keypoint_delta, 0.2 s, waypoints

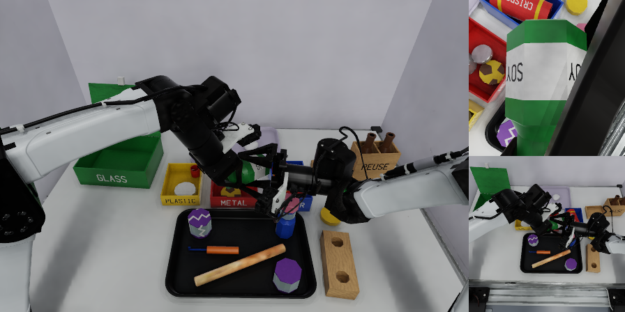R 22 445 459, -98 1 19, -1 99 -11, 77. L -5 454 450, 42 89 16, 55 -11 -83, 43. Camera 677, 1 66 75, 100 -1 0

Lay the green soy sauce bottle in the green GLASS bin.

R533511496499501503502510496 L498500499474505538521495466
